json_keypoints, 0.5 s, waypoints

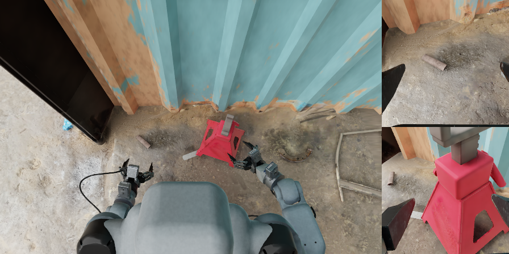R 354 -197 260, 67 57 -47, 63 -78 -5, 88. L 297 216 239, 81 -12 -58, -15 -99 -1, 101. Camera 46 -10 1537, 30 1 -95, 1 -100 0
{"right": {"points": [273.2, -265.4, 316.5, 320.2, -155.3, 262.3, 387.5, -239.1, 257.1]}, "left": {"points": [200.1, 229.9, 308.2, 287.7, 156.0, 238.0, 305.7, 276.0, 239.0]}}

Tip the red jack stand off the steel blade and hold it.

{"right": {"points": [341.1, -294.3, 319.6, 357.2, -174.5, 273.0, 439.6, -226.3, 270.1]}}
